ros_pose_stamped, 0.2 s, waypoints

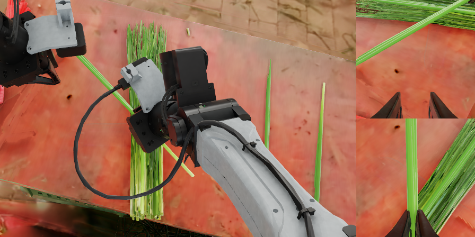R 334 44 129, 36 48 -80, 78 -62 -2, 8. L 348 200 193, 28 -37 -89, -90 -43 -11, 28. Camera 4 -9 718, 51 -2 -86, 19 -97 13
right_pose: {position: {x: 0.3341, y: 0.0445, z: 0.1293}, orientation: {x: -0.855, y: -0.410, z: -0.282, w: 0.145}}
right_gripper: {position: 0.0076}
left_pose: {position: {x: 0.3476, y: 0.2004, z: 0.1933}, orientation: {x: 0.816, y: -0.527, z: 0.224, w: 0.080}}
left_gripper: {position: 0.0275}

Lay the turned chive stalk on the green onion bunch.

right_pose: {position: {x: 0.3349, y: 0.0299, z: 0.1402}, orientation: {x: -0.901, y: -0.289, z: -0.307, w: 0.101}}
right_gripper: {position: 0.0042}
left_pose: {position: {x: 0.3412, y: 0.2141, z: 0.1866}, orientation: {x: 0.884, y: -0.406, z: 0.220, w: 0.076}}
left_gripper: {position: 0.0263}
